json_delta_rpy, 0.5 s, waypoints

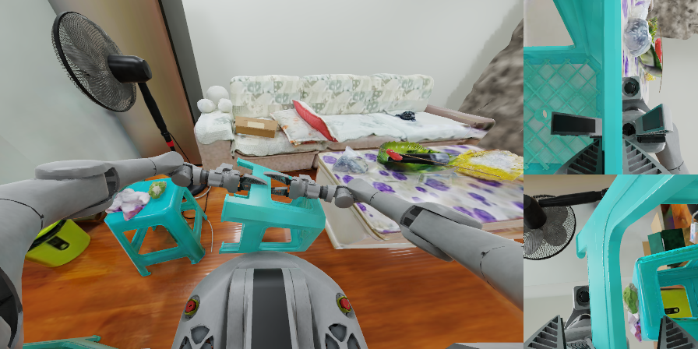R 562 -4 526, 28 96 0, -9 3 -100, 83. L 536 7 533, 7 -97 -25, -1 -25 97, 13. Base. Camera 42 21 982, 79 -1 -62, -1 -100 0

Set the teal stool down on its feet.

{"right": {"position": {"x": 4.6, "y": 12.4, "z": 1.3}, "rotation": {"roll": 0.1, "pitch": -0.1, "yaw": 0.1}, "grip": 0.70}, "left": {"position": {"x": -0.1, "y": 0.0, "z": -0.1}, "grip": 0.00}}
